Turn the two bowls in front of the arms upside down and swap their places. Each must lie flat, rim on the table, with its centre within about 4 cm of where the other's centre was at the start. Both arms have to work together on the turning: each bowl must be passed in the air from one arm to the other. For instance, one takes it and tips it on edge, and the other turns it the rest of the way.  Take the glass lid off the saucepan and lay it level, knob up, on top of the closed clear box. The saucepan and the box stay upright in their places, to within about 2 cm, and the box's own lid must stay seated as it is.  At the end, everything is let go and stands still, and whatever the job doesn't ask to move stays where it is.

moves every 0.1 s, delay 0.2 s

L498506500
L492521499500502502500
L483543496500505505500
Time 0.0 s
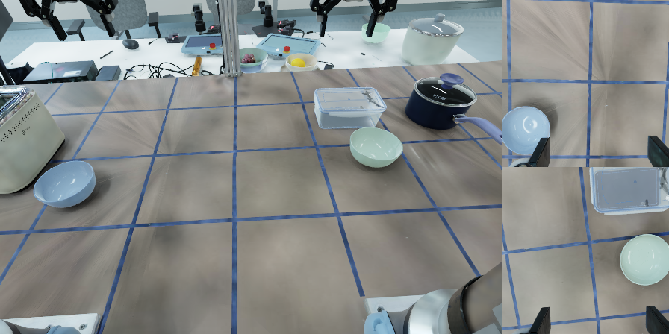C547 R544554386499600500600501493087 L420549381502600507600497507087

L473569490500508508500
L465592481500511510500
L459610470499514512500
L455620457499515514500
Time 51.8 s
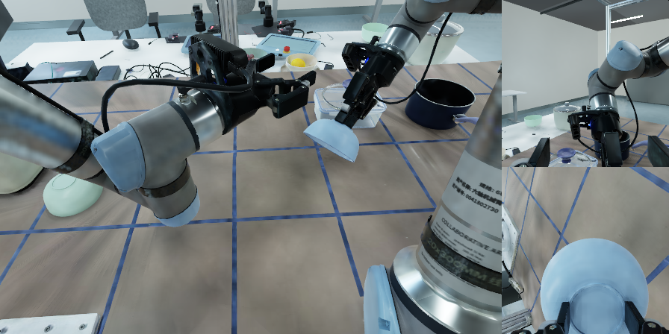C547 R549597370447570452554572544054 L517551358576495565565499424087

R551535520522507468490
R550527521522509469490
R548519520521510471490
R544513519520510474490
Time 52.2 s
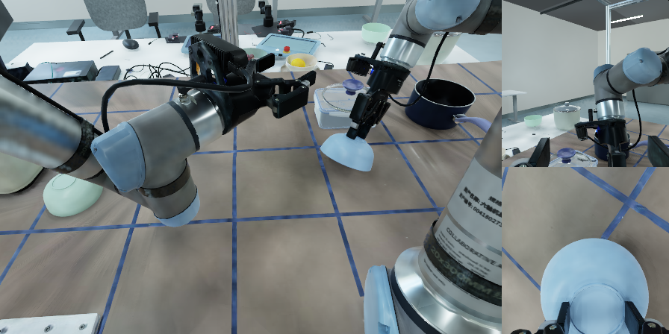C547 R562609374468589468573545552054 L517551358576495565565499424087

R540507517519510477490
R535502515517509480490
R529499513515509484490
R523498510512507487490
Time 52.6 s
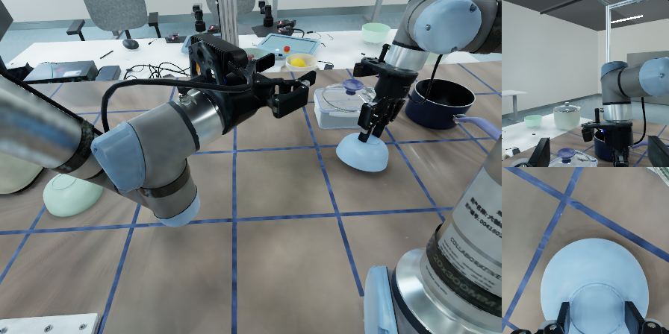C547 R573613379487598486584518551054 L517551358576495565565499424087

R516497507509505491490
R510497504506503494490
R505498503504502497490
R502498501
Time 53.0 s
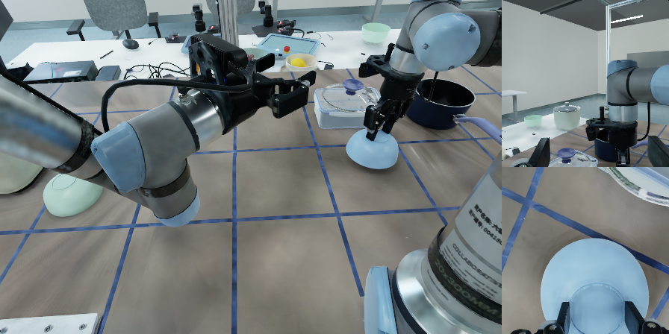C547 R579613382498600497588503547054 L517551358576495565565499424087

hold
hold
hold
hold
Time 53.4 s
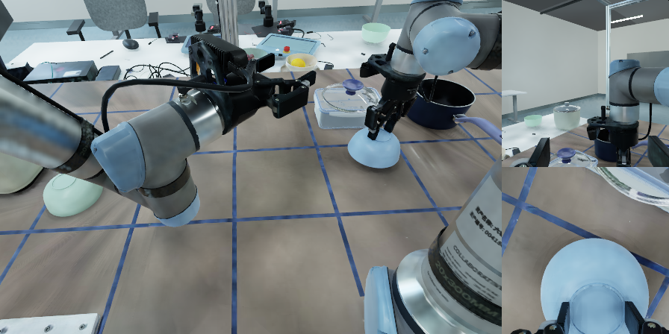C547 R580613382500600500589500546054 L517551358576495565565499424087

R500504500
R500509500
R500513500
R500517500
R500518500
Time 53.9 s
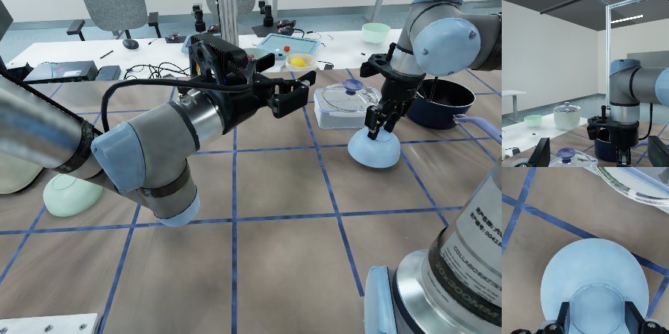C547 R580613382500600501589500546054 L517551358576495565565499424087

R500519500
R500517500
R500515500
R500510500
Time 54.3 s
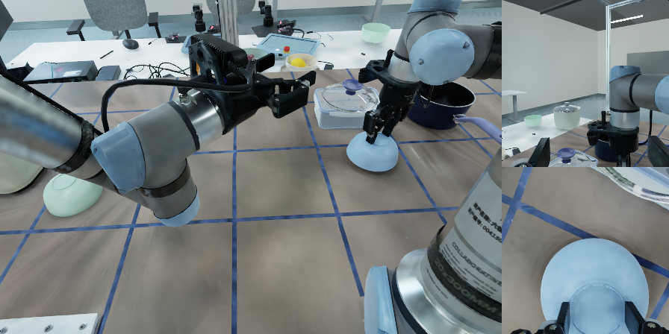C547 R580617382500600501589500546054 L517551358576495565565499424087

R500507500
R500504500499500500533
R500503500499500500533
R500502500499500500533
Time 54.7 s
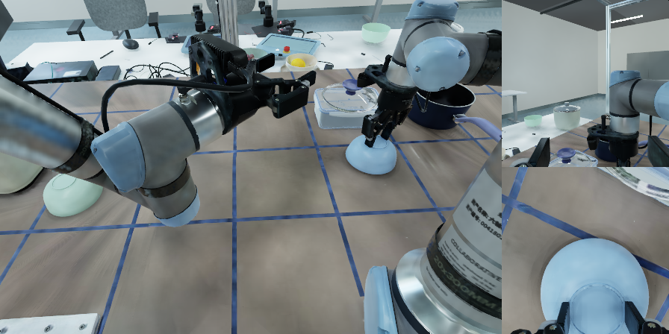C547 R580619382500600501589500546054 L517551358576495565565499424087

R500502500499500500533
R499493500500500500529
R499486500500500500513
R499471500
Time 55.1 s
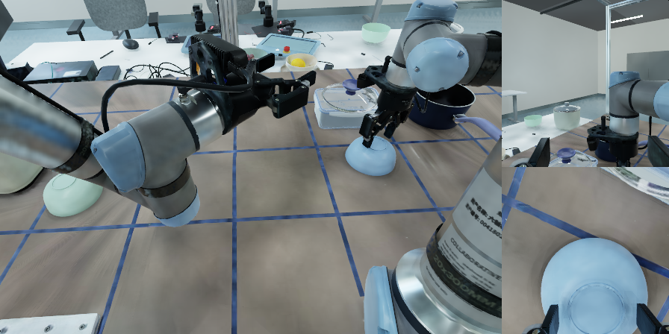C547 R580620382500600500589500546080 L517551358576495565565499424087

R500457500
R500453500
R500452500
R500463500
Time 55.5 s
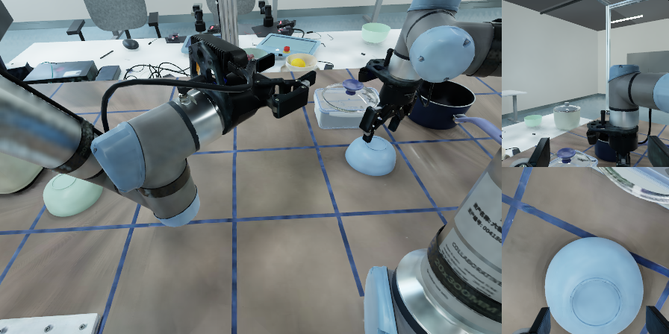C547 R580614382500600500589500546087 L517551358576495565565499424087

R500475500
R500485500
R500492500
R500496500
